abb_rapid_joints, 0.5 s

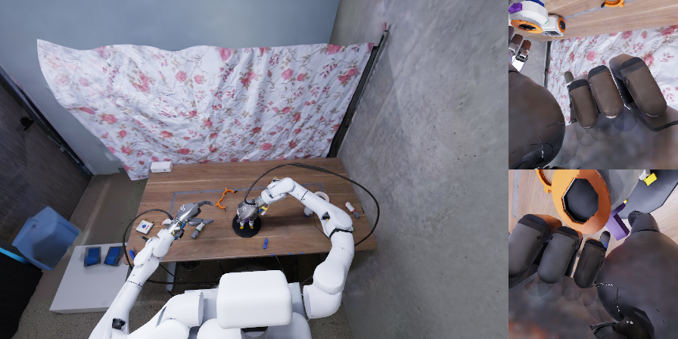R joints 11 -40 -71 -88 -54 63 12, 476 14 155, 24 2 -97, -4 -100 -3, 34, tips -47 -133 237, -46 -177 241, -20 -140 138, -1 -142 133, 16 -149 128. L joints 92 59 -22 -123 5 -15 -4, 455 200 274, 21 -62 -75, 98 10 19, 71, tips -95 123 213, -96 209 218, -43 152 124, -25 150 119, -8 162 111. Camera -118 13 1284, 65 -4 -76, -6 -100 1
T_ROB_R: MoveAbsJ [11.2,-39.6,-71.5,-87.8,-54.3,63.0,11.6], vmax, fine, tool0;
T_ROB_R: g_MoveTo 34.3;
T_ROB_R: Set_thumb [-46.7,-133.0,236.8];
T_ROB_R: Set_index [-46.0,-177.3,240.7];
T_ROB_R: Set_middle [-19.6,-140.0,138.0];
T_ROB_R: Set_ring [-0.9,-141.8,133.2];
T_ROB_R: Set_little [16.1,-149.3,128.0];
T_ROB_L: MoveAbsJ [92.4,58.8,-22.3,-122.7,4.7,-14.9,-4.5], vmax, fine, tool0;
T_ROB_L: g_MoveTo 70.9;
T_ROB_L: Set_thumb [-94.7,122.6,213.1];
T_ROB_L: Set_index [-95.9,208.6,218.0];
T_ROB_L: Set_middle [-42.8,152.4,124.0];
T_ROB_L: Set_ring [-25.0,150.0,118.6];
T_ROB_L: Set_little [-8.5,161.7,111.4];

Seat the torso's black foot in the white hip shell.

T_ROB_R: MoveAbsJ [13.6,-40.8,-73.4,-88.8,-50.5,62.1,12.6], vmax, fine, tool0;
T_ROB_R: g_MoveTo 36.9;
T_ROB_R: Set_thumb [-46.5,-133.4,236.7];
T_ROB_R: Set_index [-45.8,-176.8,240.5];
T_ROB_L: g_MoveTo 73.4;
T_ROB_L: Set_thumb [-94.7,122.9,213.1];
T_ROB_L: Set_index [-95.6,208.0,218.1];
T_ROB_L: Set_middle [-42.8,152.4,124.1];
